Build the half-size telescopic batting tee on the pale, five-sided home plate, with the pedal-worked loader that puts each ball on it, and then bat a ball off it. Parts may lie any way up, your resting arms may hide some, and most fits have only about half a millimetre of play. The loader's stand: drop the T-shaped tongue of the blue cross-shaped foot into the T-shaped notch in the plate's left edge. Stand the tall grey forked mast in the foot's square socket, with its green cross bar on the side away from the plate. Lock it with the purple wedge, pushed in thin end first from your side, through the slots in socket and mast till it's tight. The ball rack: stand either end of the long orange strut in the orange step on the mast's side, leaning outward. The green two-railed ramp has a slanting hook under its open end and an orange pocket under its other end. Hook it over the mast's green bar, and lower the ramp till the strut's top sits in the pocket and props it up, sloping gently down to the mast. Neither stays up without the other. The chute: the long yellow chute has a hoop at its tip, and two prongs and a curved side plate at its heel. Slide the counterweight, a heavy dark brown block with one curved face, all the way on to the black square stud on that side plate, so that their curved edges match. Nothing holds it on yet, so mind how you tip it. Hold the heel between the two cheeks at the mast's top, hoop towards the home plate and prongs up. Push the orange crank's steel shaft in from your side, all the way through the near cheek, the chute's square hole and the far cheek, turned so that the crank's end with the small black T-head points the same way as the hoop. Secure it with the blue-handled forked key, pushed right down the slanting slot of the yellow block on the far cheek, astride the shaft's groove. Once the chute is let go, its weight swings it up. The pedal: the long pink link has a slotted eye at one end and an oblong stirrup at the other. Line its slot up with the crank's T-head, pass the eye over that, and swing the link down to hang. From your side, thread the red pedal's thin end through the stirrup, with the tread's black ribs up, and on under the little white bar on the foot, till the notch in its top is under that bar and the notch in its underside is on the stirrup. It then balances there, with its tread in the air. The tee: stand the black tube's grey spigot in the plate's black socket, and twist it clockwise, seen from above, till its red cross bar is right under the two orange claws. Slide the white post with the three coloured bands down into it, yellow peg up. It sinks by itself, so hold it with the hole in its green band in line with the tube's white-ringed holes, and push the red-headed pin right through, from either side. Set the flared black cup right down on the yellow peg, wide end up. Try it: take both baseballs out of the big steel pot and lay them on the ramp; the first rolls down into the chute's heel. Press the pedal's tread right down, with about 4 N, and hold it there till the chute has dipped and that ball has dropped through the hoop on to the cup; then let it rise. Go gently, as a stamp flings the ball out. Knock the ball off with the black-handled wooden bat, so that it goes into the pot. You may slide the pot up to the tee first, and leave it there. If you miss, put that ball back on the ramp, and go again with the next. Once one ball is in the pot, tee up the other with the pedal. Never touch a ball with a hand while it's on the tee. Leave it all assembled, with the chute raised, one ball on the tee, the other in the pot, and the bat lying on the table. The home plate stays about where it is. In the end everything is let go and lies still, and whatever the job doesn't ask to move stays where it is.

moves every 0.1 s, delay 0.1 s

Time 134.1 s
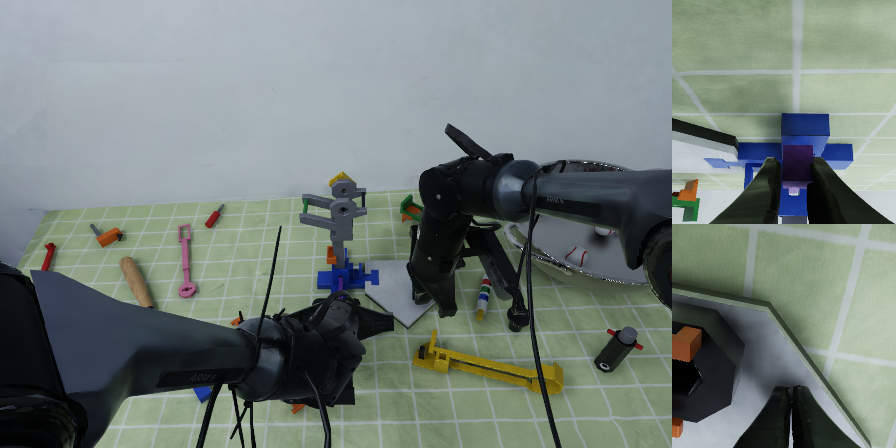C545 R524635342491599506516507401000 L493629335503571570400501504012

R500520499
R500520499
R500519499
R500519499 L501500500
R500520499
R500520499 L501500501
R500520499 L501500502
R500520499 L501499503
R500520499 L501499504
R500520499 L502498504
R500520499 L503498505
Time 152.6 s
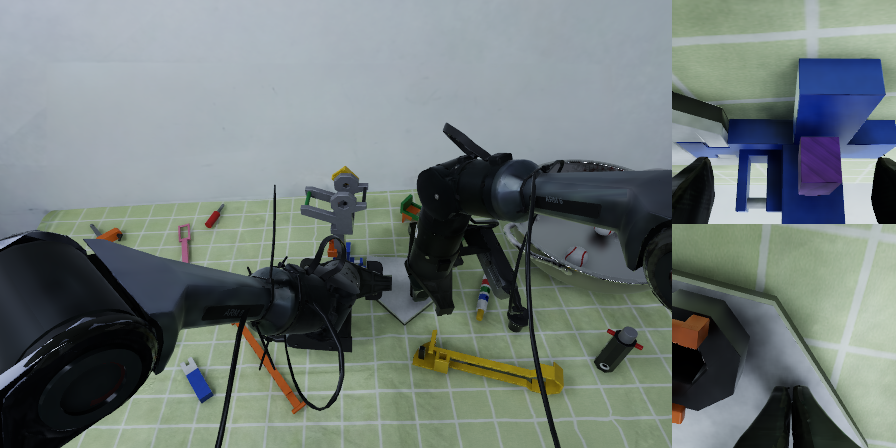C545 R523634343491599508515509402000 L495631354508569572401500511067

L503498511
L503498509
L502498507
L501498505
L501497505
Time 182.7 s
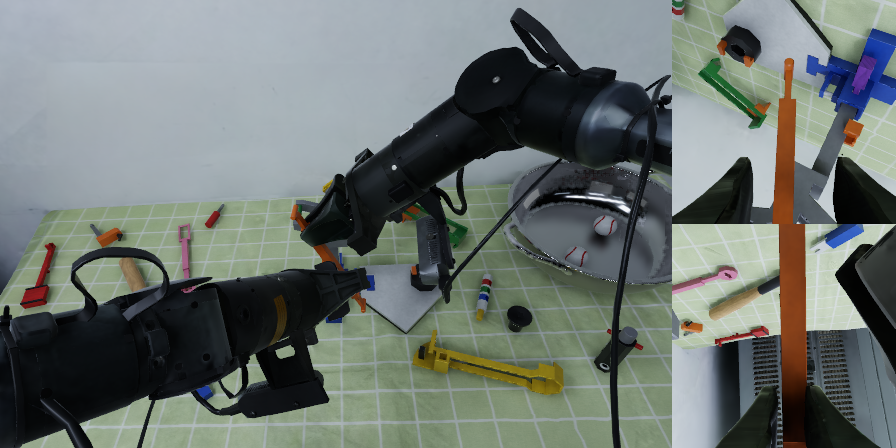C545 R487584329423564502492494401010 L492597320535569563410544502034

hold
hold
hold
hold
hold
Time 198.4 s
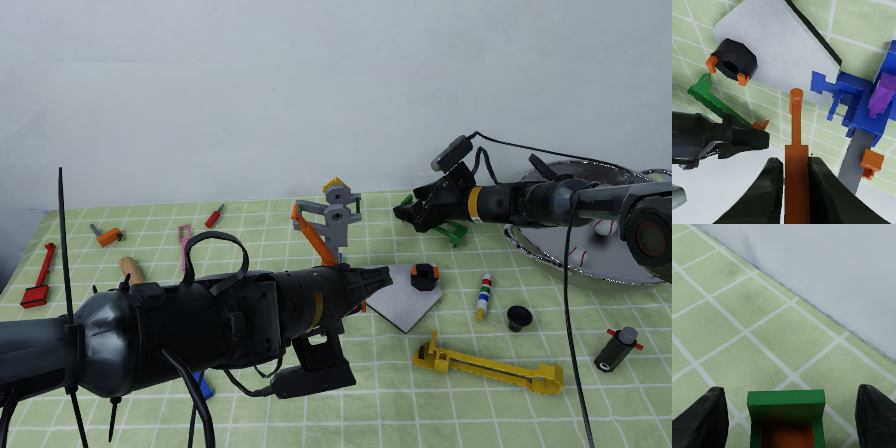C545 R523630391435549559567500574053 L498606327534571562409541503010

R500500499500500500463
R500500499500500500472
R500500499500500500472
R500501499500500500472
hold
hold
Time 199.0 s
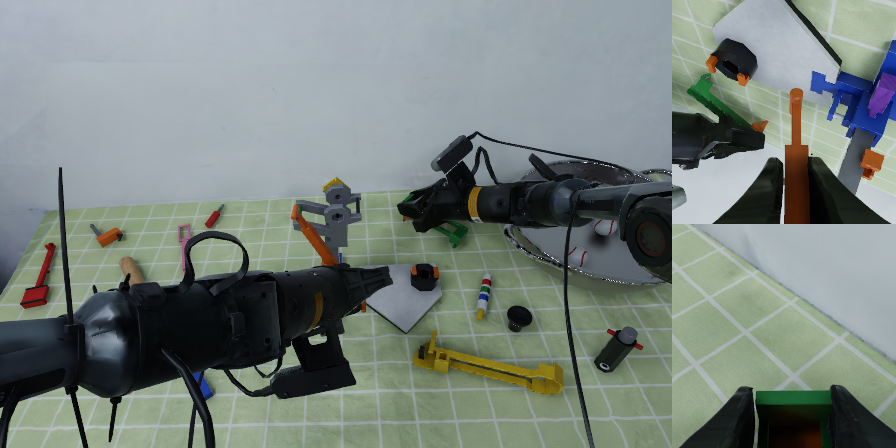C545 R523630391435549559567500574030 L498606327534571562409541503010

hold
hold
R500494499 L501501501500501497491
R500488499 L502502502499503494491
R500476501501501500490 L498503503498505488491
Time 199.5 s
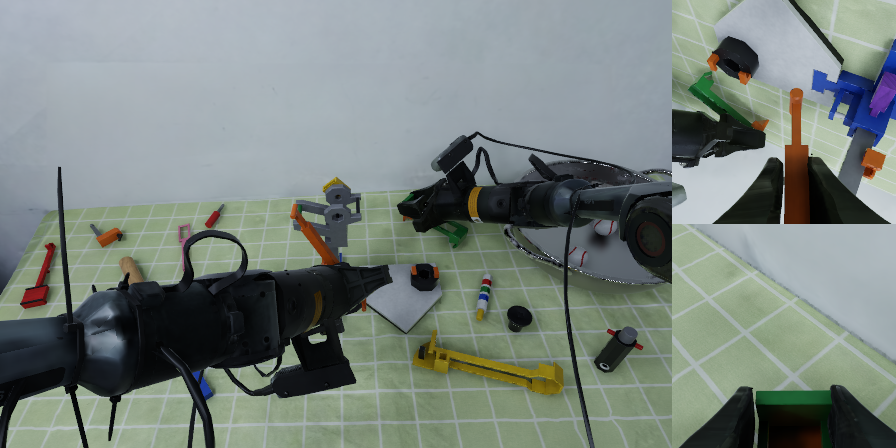C545 R523630391435549559567500574030 L498606328535570562409542503010

R500464503 L493505502498506484491
R502454511507504500490 L484503507500504482491
R503450517512507499490 L478498512502501481491
R503459517512507498490 L482495511503500485491
R505458518512508498490 L484494519503498488491
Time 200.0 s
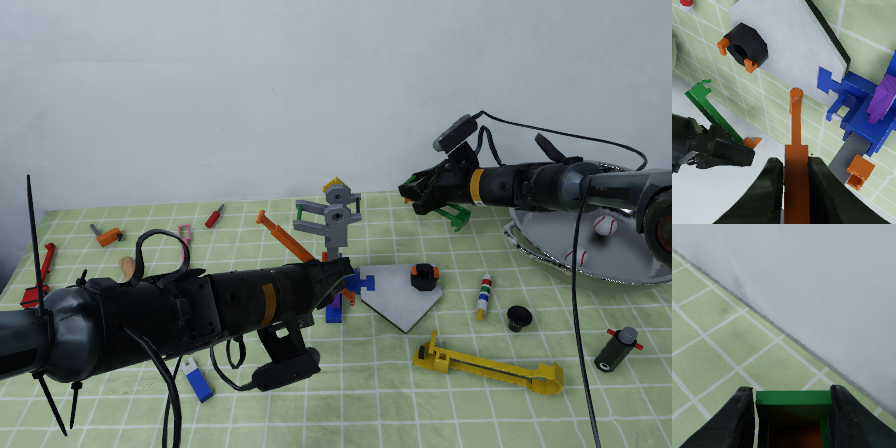C545 R524619393439546564571495571030 L492608332551562559421561505010

R507456518513510498490 L485495528504496491491
R508453518513511498490 L484498532504495492491
R510448515513512498490 L487499535504495495491
R512447510512513497490 L490498537505496496491
R514448507511513496490 L492499537504496496491
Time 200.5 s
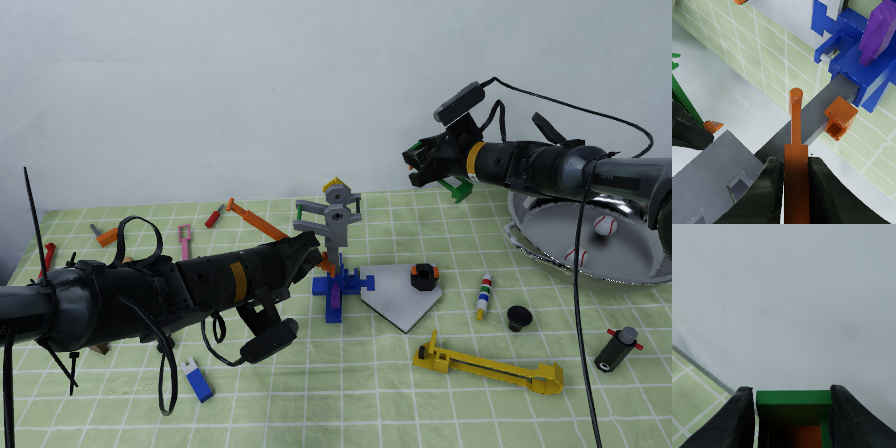C545 R527605399451538578579482559030 L485608343554554565428569502010

R514449499508514496490 L495502527504497497491
R515451493505514495490 L497506518503498498491
R513455490503512496490 L497506514502498499491
R509459481499509496490 L497505510
R505462473496507496490 L497503508
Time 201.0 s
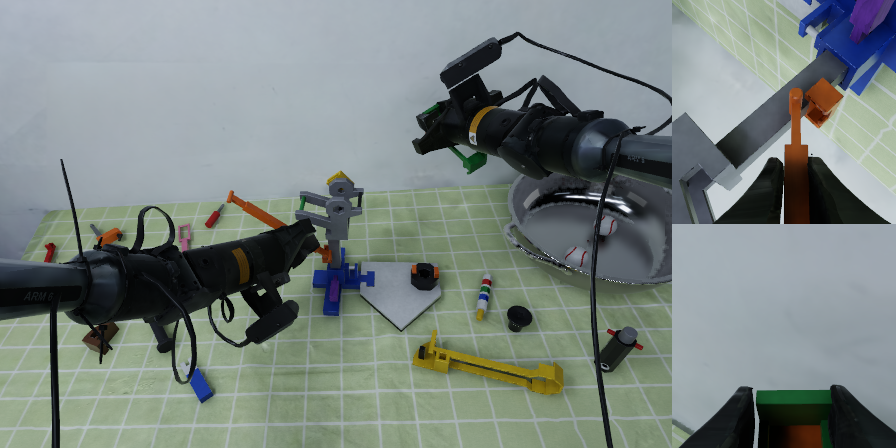C545 R532588398469536588587472542030 L484611351553551567429570502010

R503470475495505497490 L497501506
R496476474494501498490 L498499505
R495484481496499500490 L498498505
R489486475493496500490 L498498504
R488486475493496500490 L498498504
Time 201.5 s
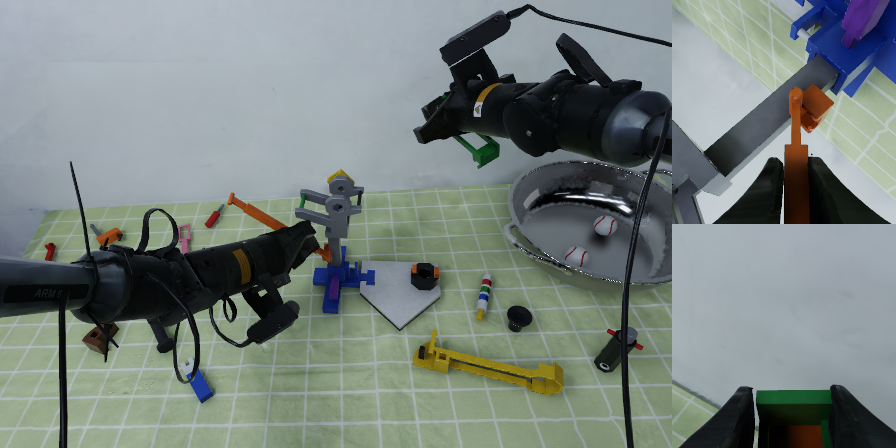C545 R531580388474545585587473541030 L483612352553551568429571502010

R480485470492492501490 L498498504
R474485469493490502490 L498498504
R471487469493488502490 L498498503
R468487471493486503490 L499498502
R466487473494485504490 L499498502
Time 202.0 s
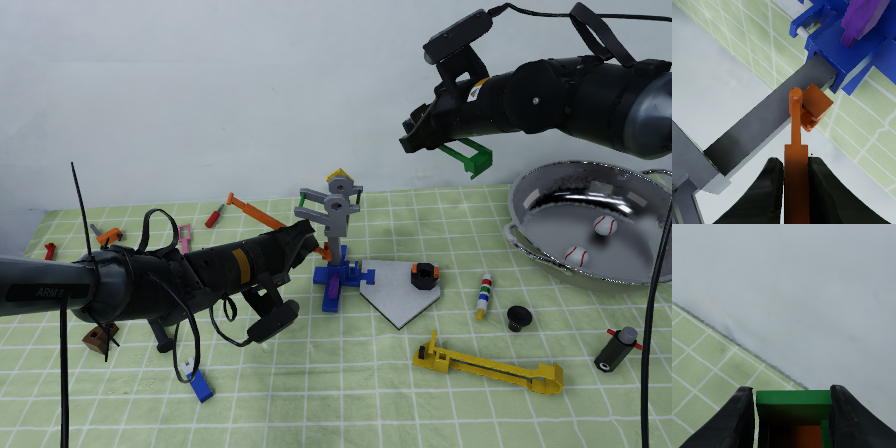C545 R522579375464556574581480555030 L483612352553550568430571502010

R468485477496486504490 L500498501
R466482479498485505490
R464481480499484506490
R467481483499486506490
R465483484499485507490
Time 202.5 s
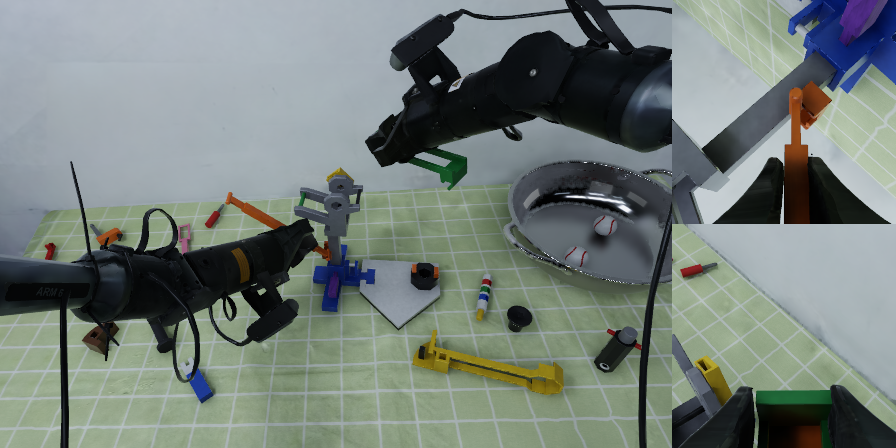C545 R507577365446560559568490573030 L483612353553550569430571502010

R462487485499484507490
R467491488500485506490
R465491488500484506490
R462490488500483507490
R468490491501486507490
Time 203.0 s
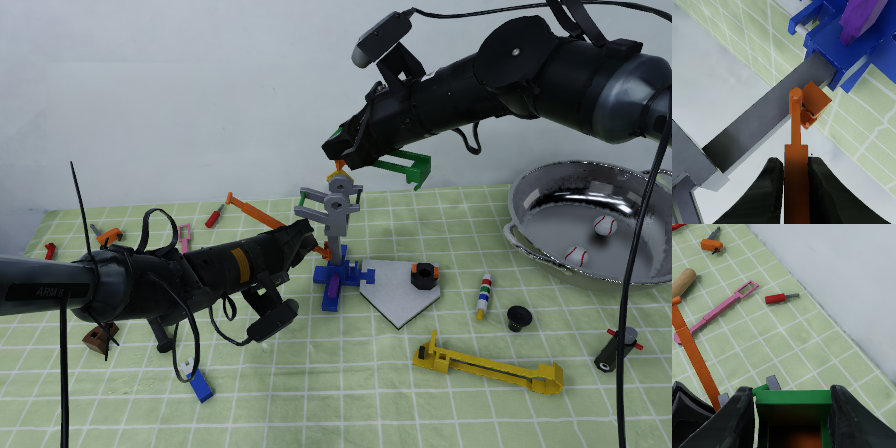C545 R493573358429556543550497586030 L483612353553550569430571502010

R466491491501485508490
R463491491502484510490
R470492493502487508490
R467493492502486509490
R467493494503486510490
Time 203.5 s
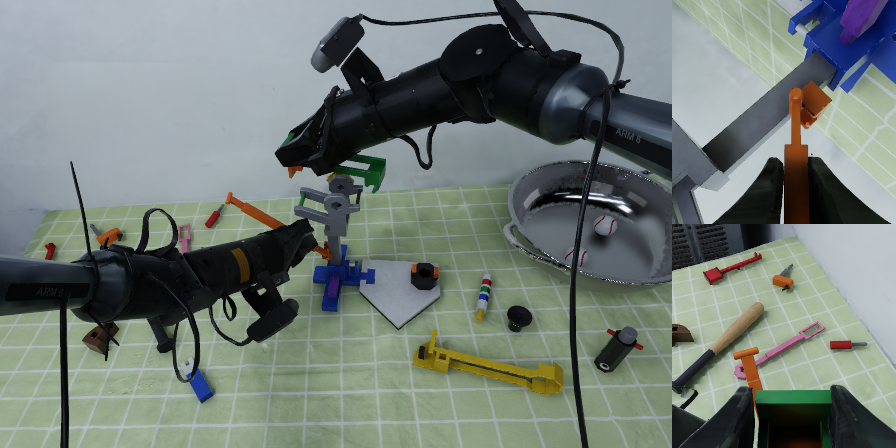C545 R479572354416547527531501595030 L483612353553550569430571502010

R472493495503487509490
R475495495503489509490
R478496496503490508490
R480496497503491508490
R483496497502492507490
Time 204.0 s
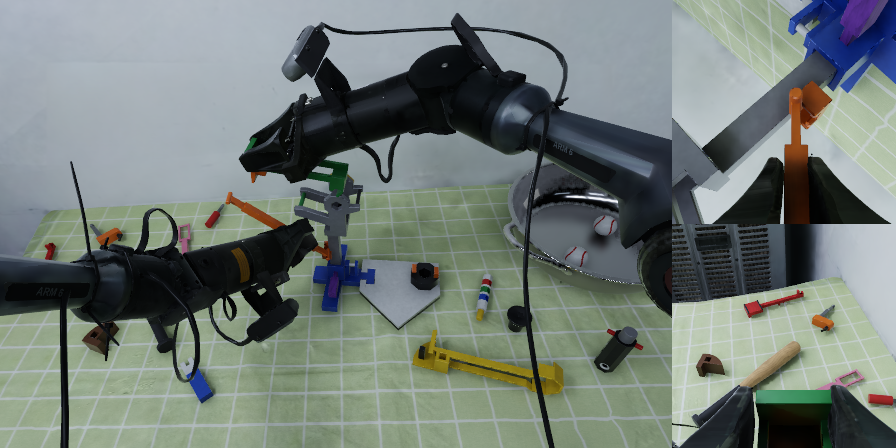C545 R468572353408536515516500599030 L483612353553550569430571502010

R486496498502494506490
R491495499502496504490
R492495499502496504490
R492495499502496504490
R491496498501495505490
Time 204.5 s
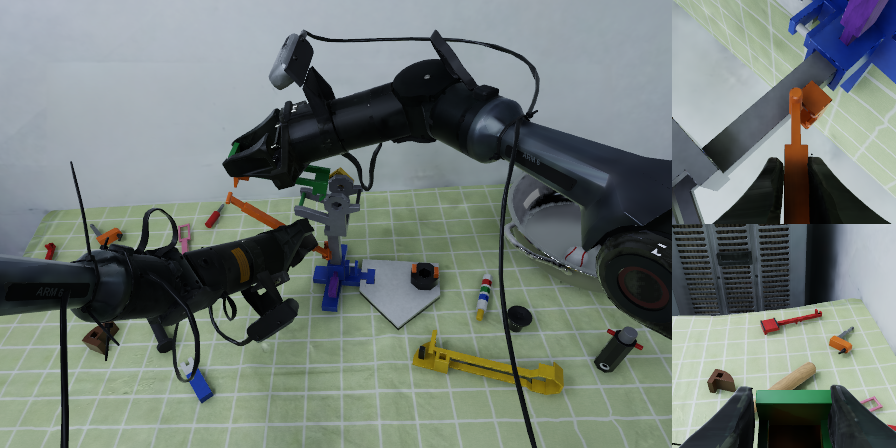C545 R464573352405531509510500600030 L483612353553550569430571502010

R491497498501495505490
R493497498501496504490
R496496499501498502490
R498494499
R499493499
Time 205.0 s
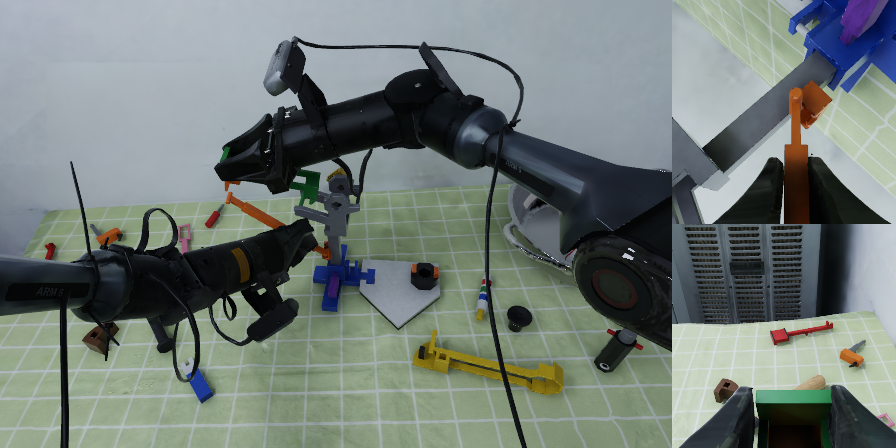C545 R461574352404527505505499600030 L483612353553550569430571502010

R499494500
R500494500
R500496500
hold
hold
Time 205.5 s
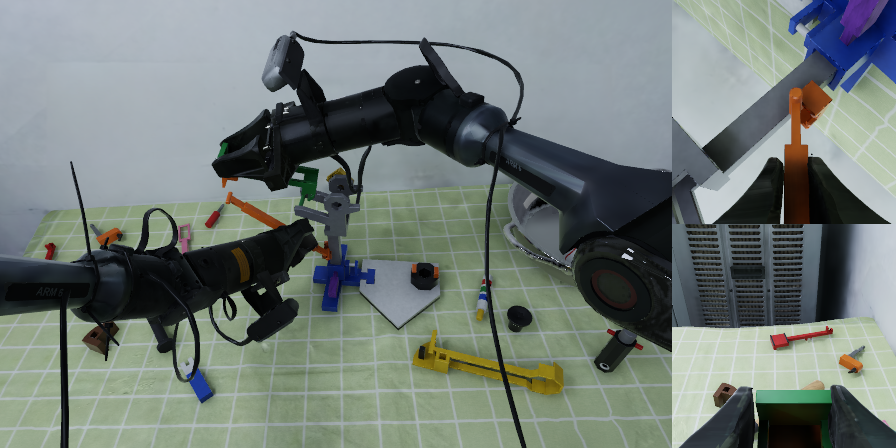C545 R461572351404526505504498600030 L483612353553550569430571502010

hold
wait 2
R500502503 L497499501
R501502506500502500490 L495499501
R501503512500503500490 L494498505500503500491
R502504516500505500490 L494498508500505500491
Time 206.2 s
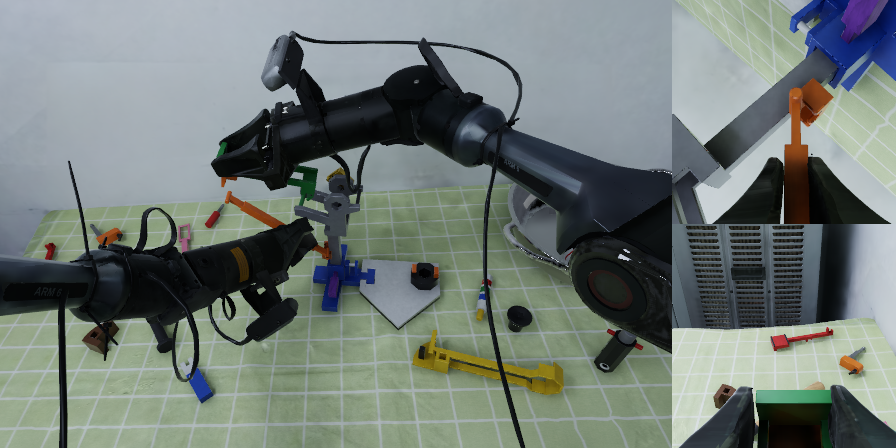C545 R460572352404526504504498600030 L482611353553550569430571502010

R502504515500505500490 L496500506499505500491
R503504515500505500490 L500507502498506501491
R504503516500505500490 L501511501497506501491
R504503516500505499490 L501512502497507501491
R504503516500505499490 L501512503497507501491
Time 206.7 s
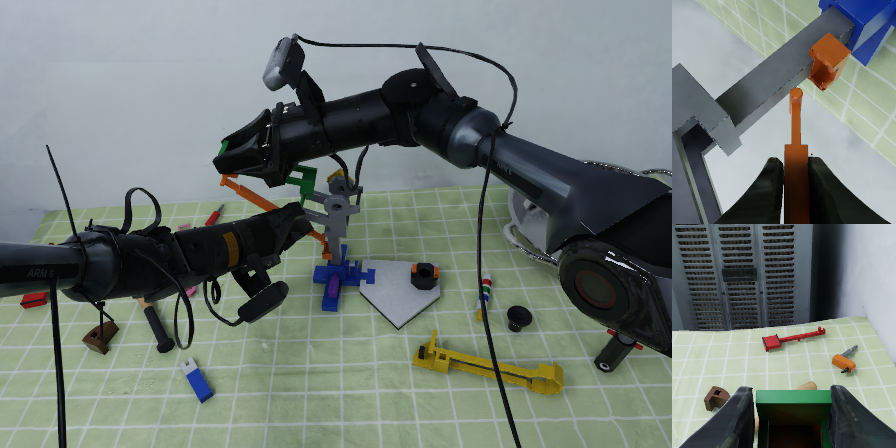C545 R460574355404526507507500600030 L481608357557548567431572507010

R504502513501504499490 L501511500497505501491
R504503513501504499490 L502512500497504501491
R504503514501505499490 L503512501496503501491
R503502513501505500490 L502512500497503501491
R503502511501504500490 L500512498497502501491
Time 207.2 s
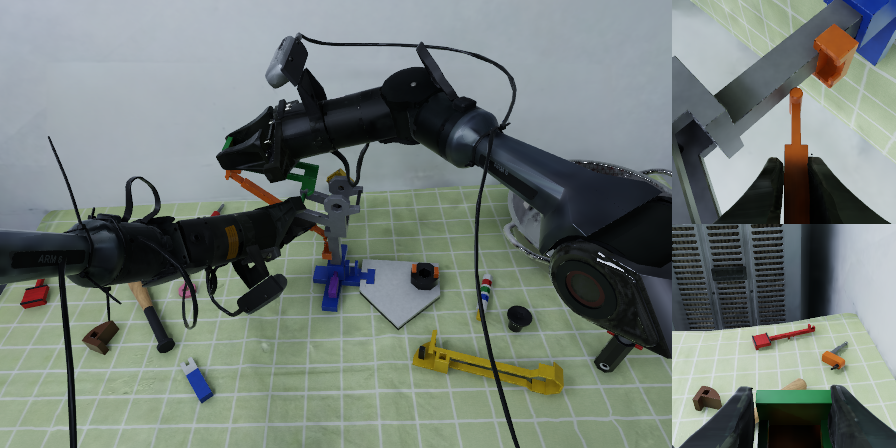C545 R460574358404526509509500600030 L482608360560548564431572511010

R503501508501503500490 L499512496497501501491
R503500507 L499512496497501501491
R503499507 L499512496497501501491
R503499507 L499512496497501501491
R503500506 L499510496
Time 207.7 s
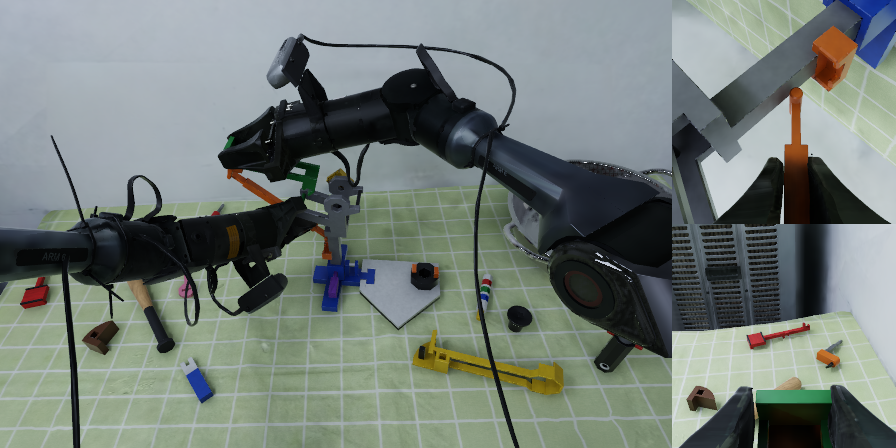C545 R461575359404526510511500599030 L483609360561549563431572511010

R502500504 L499507497
R500500501 L500505498
R500501500 L500503498
L500502498
L500502498
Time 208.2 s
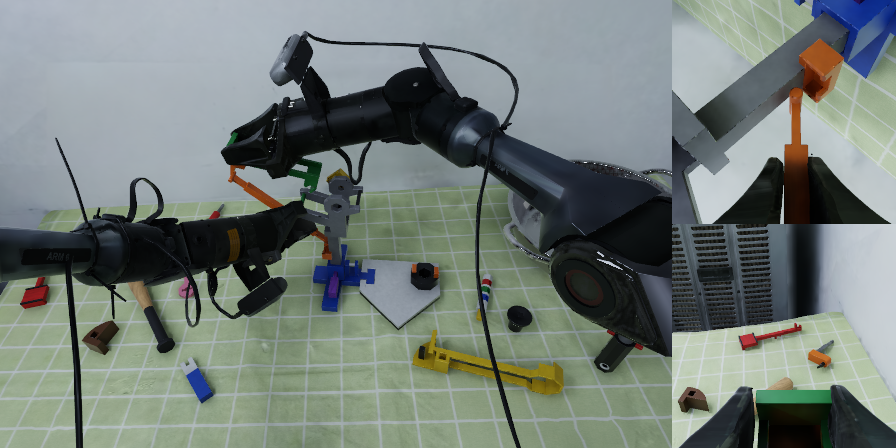C545 R461575361404526512513500599030 L482611359561550562431572510010

hold
hold
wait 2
L501501499501501501491
L502503497
L502503497
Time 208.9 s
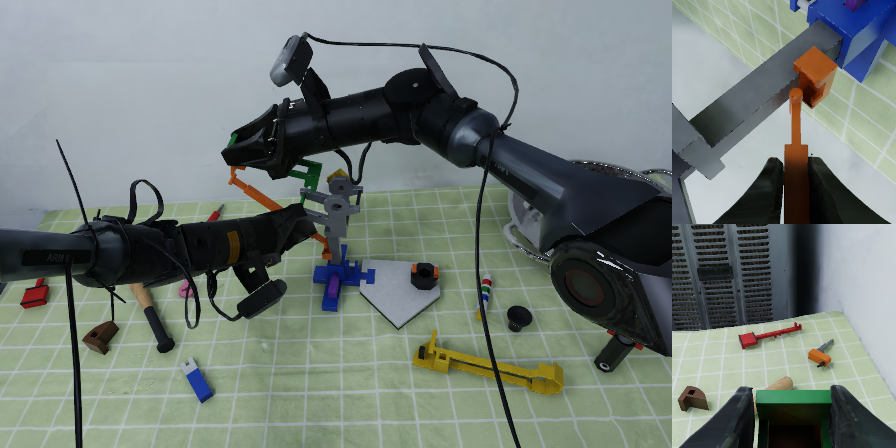C545 R461575361404526512513500599030 L482612359561551561431571510010

L502502498
L502500500
L502500500
L502500500
L502500500
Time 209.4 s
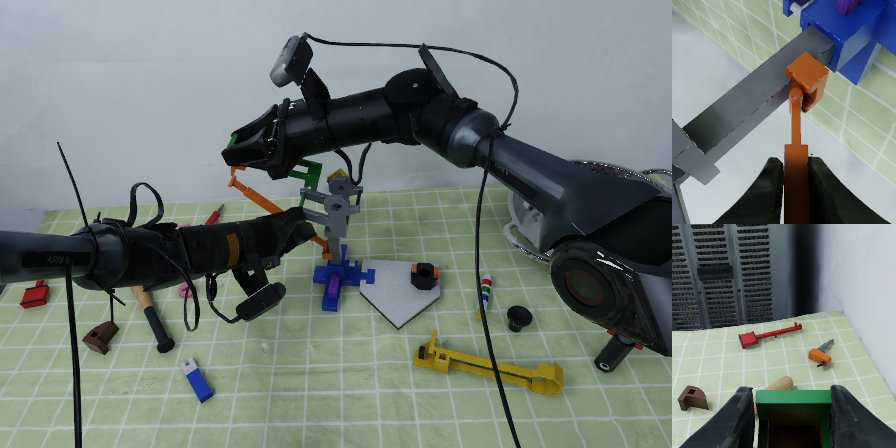C545 R461575361404526512513500599030 L482612358561551561430571510010

L502500500
L502500500
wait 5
L501499499
L502500499
L501501499
hold
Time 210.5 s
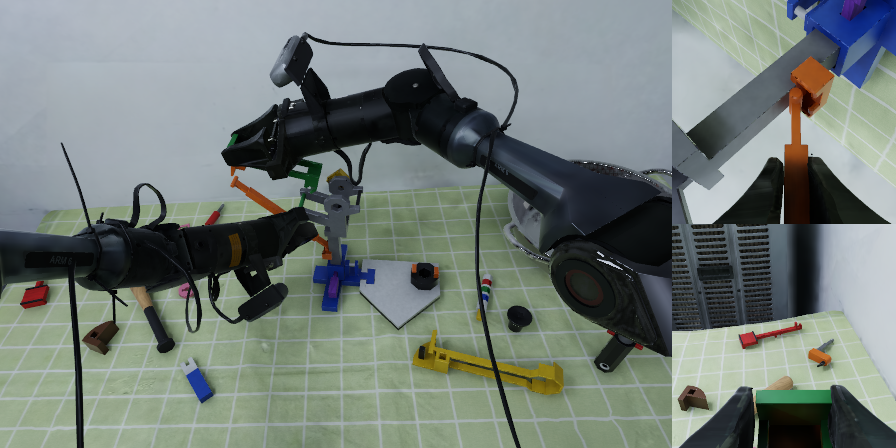C545 R461575361404526512513500599030 L483612358561550561430571511010

L500503499
L500504499
L500504498
L500503498
L499503498
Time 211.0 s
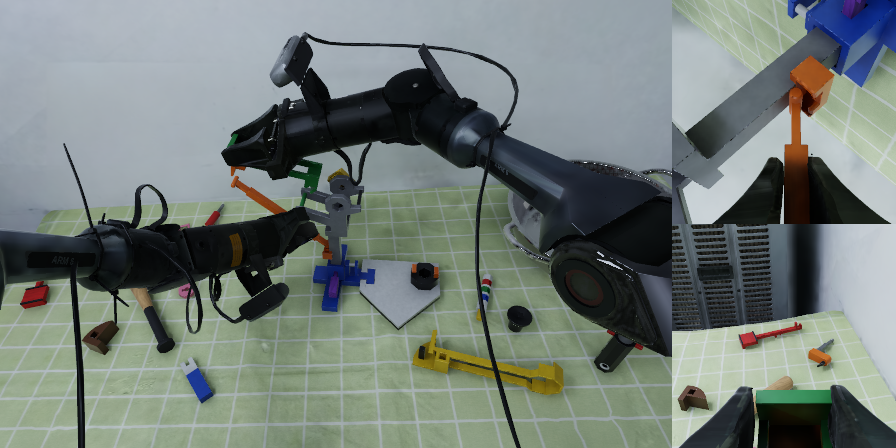C545 R461575361404526512513500599030 L483612359561550562431571511010

L499503498
L499503498
L500503498
L500503498
L499503498
L500503498
L500503498
L500502499
L500502499
L500502499
L500502499
L500502499
L500502499
L500502499
L500502499
L500502499
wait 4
L499500499
L499499499
L499499499
L498499499
L499496501
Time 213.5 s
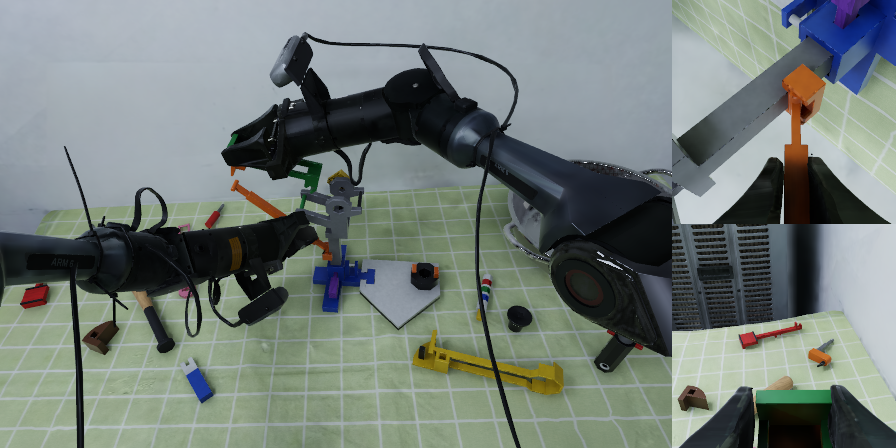C545 R461575361404526512513500599030 L483613357561551561430571510010

L499494502
L499495502
L499495502
L499494502
L500494503
L499494503
L499494502
L500494502
L500495502
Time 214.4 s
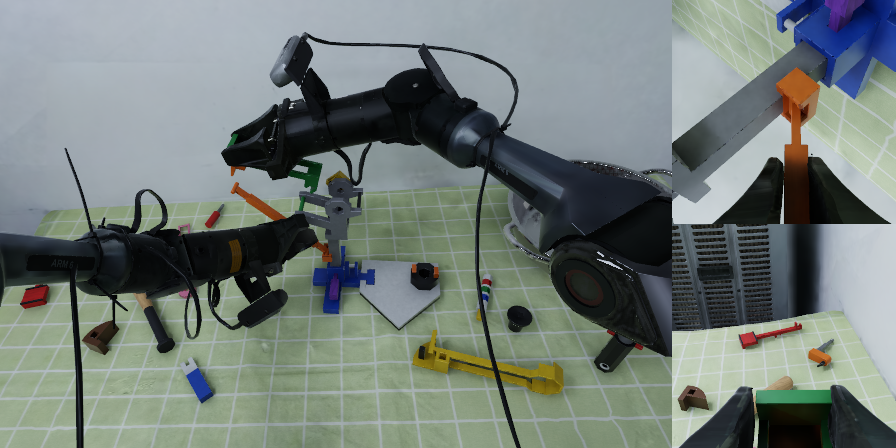C545 R461575361404526512513500599030 L483614357561551561430571510010

L500495502
L500495502
L500495502
L500495502
L500496502
L500496502
L500497502
L500497501
L501498501
L501498501
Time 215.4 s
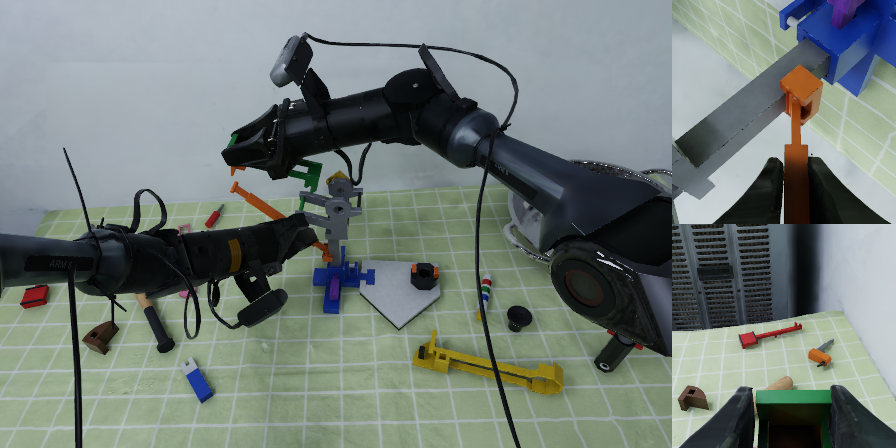C545 R461575361404526512513500599030 L483614357561551561430571510010

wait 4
R500504497
R500507496500499500490 L500500501
R500507495501498500490
R501501497
R501500497
R501501496
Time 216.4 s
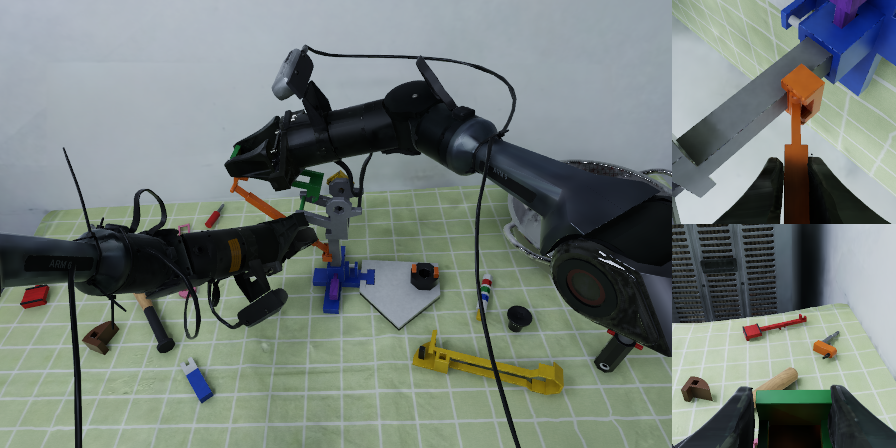C545 R462579359404527511511500599030 L483613357561551561430571510010

R501502495502499501490 L500501501
R501502495502498502490
R500499497
R500496499
R500496499
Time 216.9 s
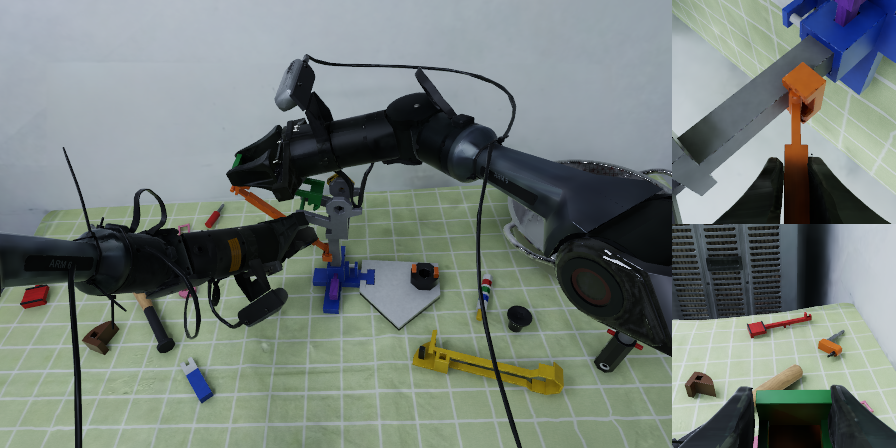C545 R462581358404526510510499600030 L483613357561551561430571510010

R500496499
R500497499
R500496499
R500497500
R501497500
R500498500
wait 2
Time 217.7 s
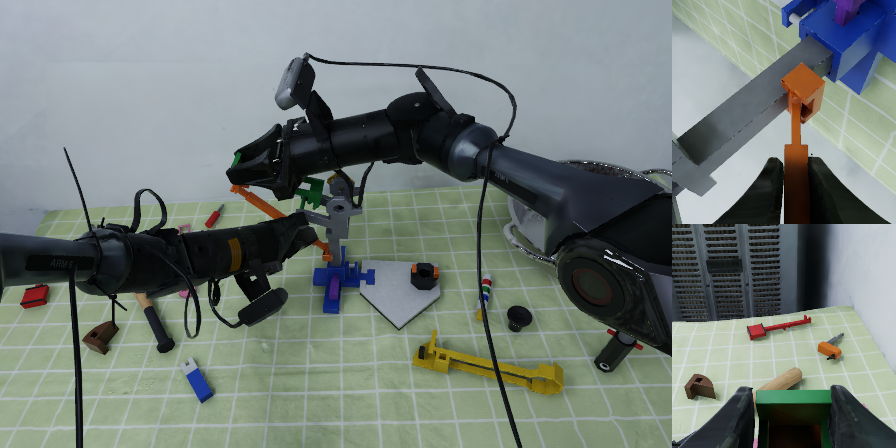C545 R462580358404525510510499600030 L483613357561550561430571511010

hold
R502496500500500503490
R504494500500500507490
R506493501500500510490
R507494502500500511490
R506497501500499508490
R504498500500499504490
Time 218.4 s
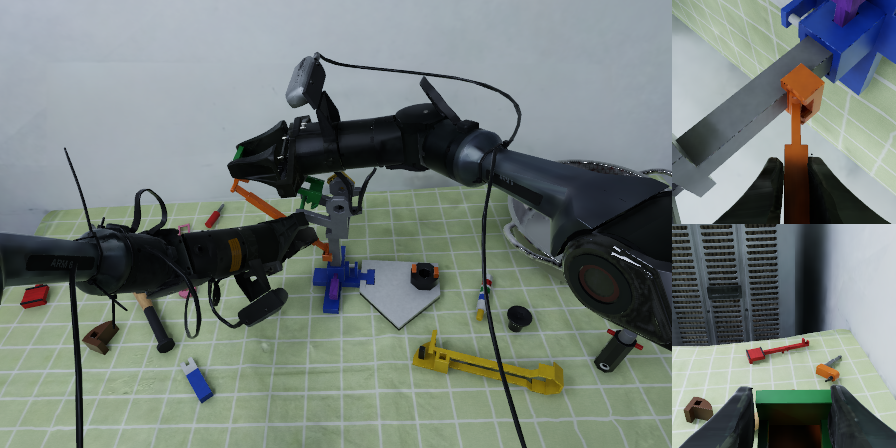C545 R463578359402515511511500599030 L483614357561551561430571511010

R502500499
R501502499
R501502499
R501502499
R501502499
R501502500
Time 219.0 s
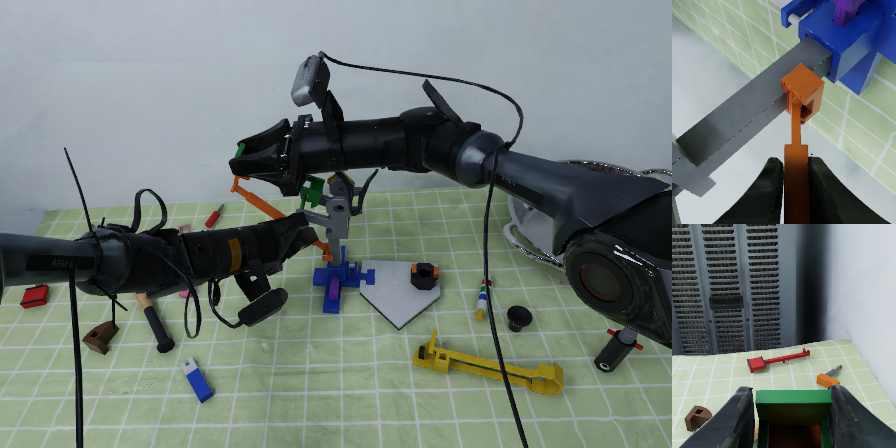C545 R463577358401512510510499599030 L483614357561551561430571511010

R501502500
R501502500
R500502500
R500502500
hold
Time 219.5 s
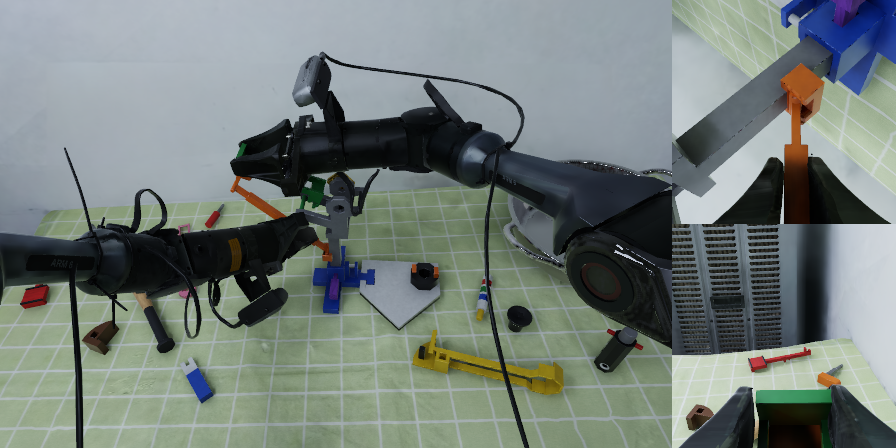C545 R464577358401512510510500600030 L483614357561551561430571511010

hold
R499502500
R499503500
R498504500
R497504500
R497504500
R496505501
R495505501
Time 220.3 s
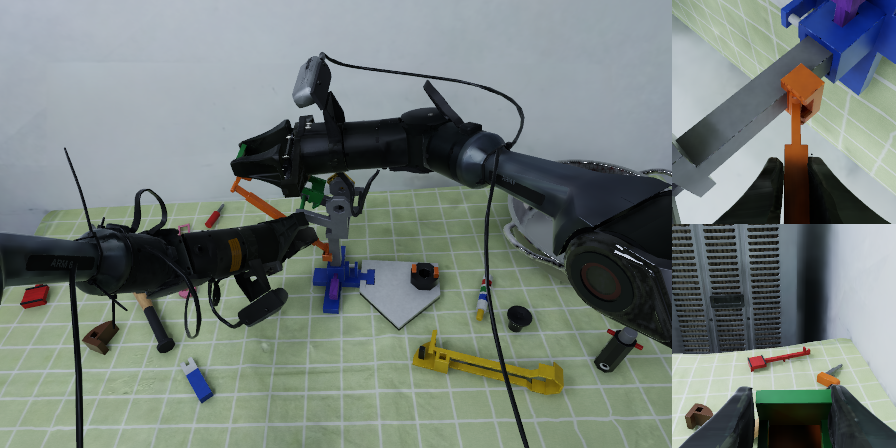C545 R464577358401513510510499600030 L483614357561551561430571511010

R495505501
R496503501
R496502501
R496501501
R497501501
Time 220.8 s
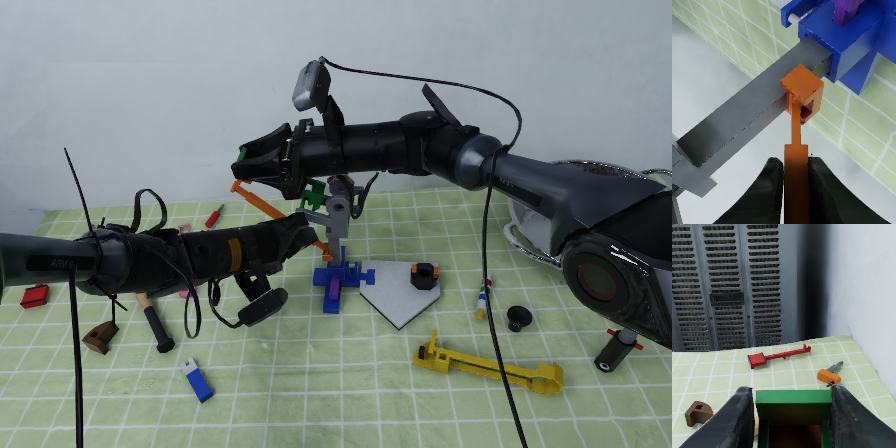C545 R463579359401513510510500600030 L483614357561551561430571511010

R497500501
R498500501
R498500501
hold
hold
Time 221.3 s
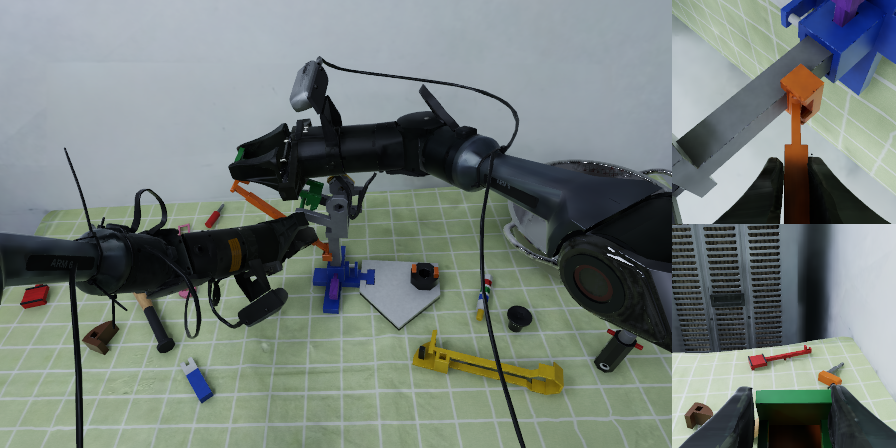C545 R463579359401513509510500600030 L483614357561551561430571511010

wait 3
R501500501
R500500501
R500500502
hold
R500501501
R499501501
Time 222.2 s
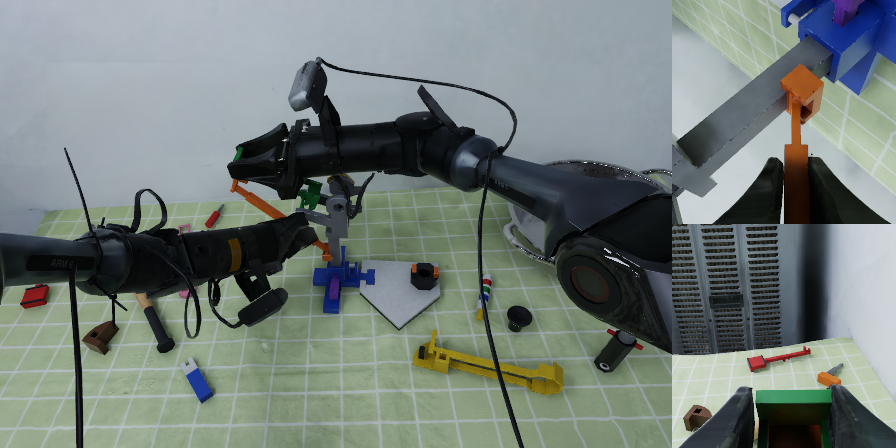C545 R462579359401512510510500599030 L483614357561551561430571511010

R499502501
R498502501
hold
hold
hold
